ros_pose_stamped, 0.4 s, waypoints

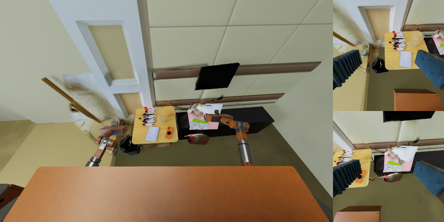R 597 -396 539, 73 -1 -68, -2 -100 -1, 88. L 522 383 482, 72 0 -69, 1 -100 1, 88. Base. Camera 59 2 1281, 62 -1 -79, 0 -100 1
right_pose: {position: {x: 0.5968, y: -0.3957, z: 0.5391}, orientation: {x: 0.917, y: -0.009, z: 0.399, w: 0.001}}
right_gripper: {position: 0.0880}
left_pose: {position: {x: 0.5225, y: 0.3835, z: 0.4823}, orientation: {x: 0.919, y: 0.009, z: 0.394, w: 0.002}}
left_gripper: {position: 0.0880}
base: {forward: 0.0000, left: 0.0000, turn_left: 0.000}

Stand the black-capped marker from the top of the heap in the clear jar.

left_pose: {position: {x: 0.5225, y: 0.3834, z: 0.4823}, orientation: {x: 0.920, y: 0.008, z: 0.393, w: 0.002}}
base: {forward: 0.0192, left: 0.0022, turn_left: -0.011}
